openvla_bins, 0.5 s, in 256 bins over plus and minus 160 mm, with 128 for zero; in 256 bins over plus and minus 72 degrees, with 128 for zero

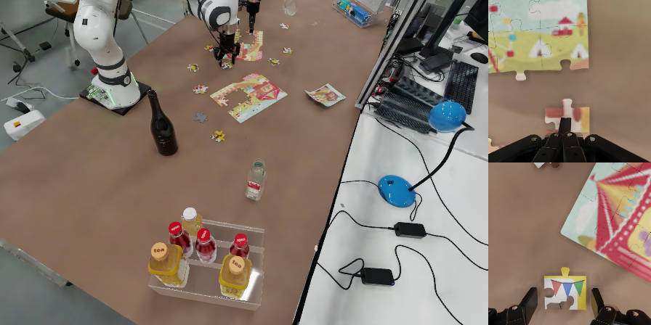R -92 -527 1389, -7 56 82, 90 -32 29, 66. L 44 -803 1593, -5 58 81, 8 -81 58, 0. Camera 873, 6 -56 -82

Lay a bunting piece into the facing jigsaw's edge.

128 131 131 128 128 128 189 128 128 128 128 128 128 1
